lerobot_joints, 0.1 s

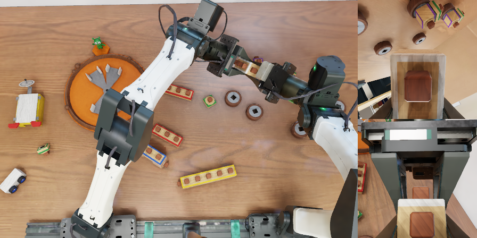R joints -5 87 42 15 -51 -56, 389 -161 197, 63 72 -30, 74 -43 51, 32. L joints -33 136 122 -42 51 -93, 412 -149 173, -10 -84 -54, 75 -42 52, 31. Camera 23 33 887, 32 0 -95, -1 -100 0
{"right_j1.pos": -5.4, "right_j2.pos": 86.7, "right_j3.pos": 42.4, "right_j4.pos": 14.8, "right_j5.pos": -51.4, "right_j6.pos": -56.1, "right_grip.pos": 35, "left_j1.pos": -32.9, "left_j2.pos": 136.4, "left_j3.pos": 121.6, "left_j4.pos": -42.0, "left_j5.pos": 51.1, "left_j6.pos": -92.9, "left_grip.pos": 34}

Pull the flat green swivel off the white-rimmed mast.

{"right_j1.pos": -5.4, "right_j2.pos": 86.5, "right_j3.pos": 42.3, "right_j4.pos": 15.0, "right_j5.pos": -50.9, "right_j6.pos": -55.7, "right_grip.pos": 51, "left_j1.pos": -32.9, "left_j2.pos": 136.3, "left_j3.pos": 121.7, "left_j4.pos": -42.0, "left_j5.pos": 51.1, "left_j6.pos": -92.9, "left_grip.pos": 0}
